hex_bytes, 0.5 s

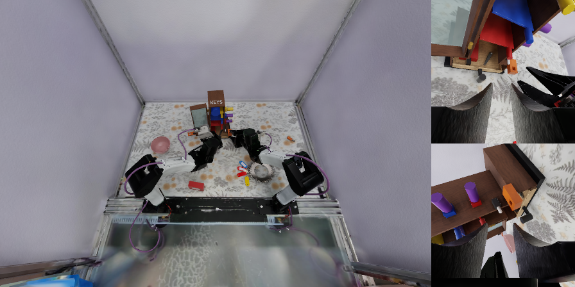R 82 833 554, -31 45 84, 9 89 -45, 43. L -7 802 517, 16 25 95, 87 -49 -2, 28. Camera 957, -2 86 51, 100 2 0

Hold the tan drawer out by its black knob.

5F5A6485F8E583777482880D7D47747A466A993AEF
